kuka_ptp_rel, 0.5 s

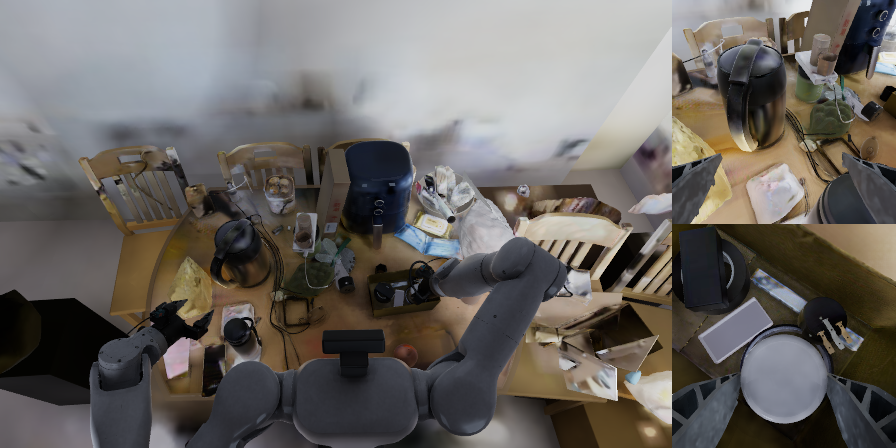R joints 28 -55 -84 -104 107 3 4, 395 -235 57, 25 23 -94, 68 -74 0, 51. L joints -2 55 6 -127 -63 25 -46, 249 403 305, 75 -32 -57, -37 -93 3, 83. Camera -148 17 1300, 55 2 -83, -1 -100 -2

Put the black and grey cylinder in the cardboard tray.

R: PTP_REL {A1 -0.04, A2 -0.31, A3 0.17, A4 0.41, A5 0.27, A6 0.63, A7 0.40}
R: GRIP(66.0)
